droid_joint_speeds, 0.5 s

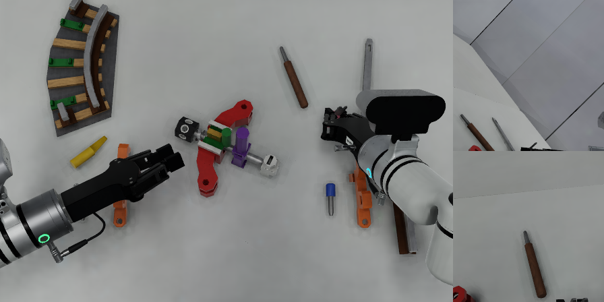R joints 24 96 34 83 -11 -35 -91, 445 -156 60, 71 21 -68, 12 -98 -18, 13. L joints -15 -92 -31 -52 -12 -62 110, 333 87 175, 49 -87 -9, -59 -41 70, 28. Camera 110 14 790, 35 0 -93, 0 -100 0

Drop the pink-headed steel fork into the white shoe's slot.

[-0.25, 0.01, 0.22, 0.04, 0.05, 0.43, 0.31, 1.00, 0.00, 0.00, 0.00, 0.00, 0.00, 0.00, 0.00, 0.57]
